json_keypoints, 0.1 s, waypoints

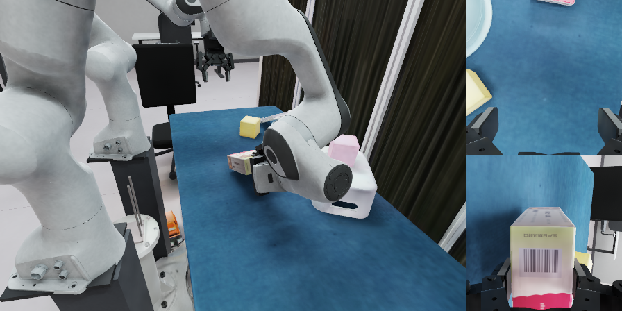R 430 -69 94, -20 88 -43, -10 42 90, 45. L 350 284 252, 3 -35 -94, -93 -35 10, 85. Camera 256 -666 501, 14 84 -52, 99 -16 1
{"right": {"points": [454.3, -174.6, 146.2, 433.4, -83.0, 64.7, 426.9, -55.4, 123.5]}, "left": {"points": [346.2, 326.0, 364.9, 301.4, 265.7, 257.6, 399.1, 302.8, 247.3]}}

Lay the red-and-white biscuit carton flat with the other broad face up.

{"right": {"points": [452.7, -175.1, 146.0, 431.4, -84.5, 63.6, 425.1, -56.3, 121.8]}, "left": {"points": [345.6, 326.2, 364.8, 301.5, 265.9, 257.2, 399.2, 302.8, 247.6]}}
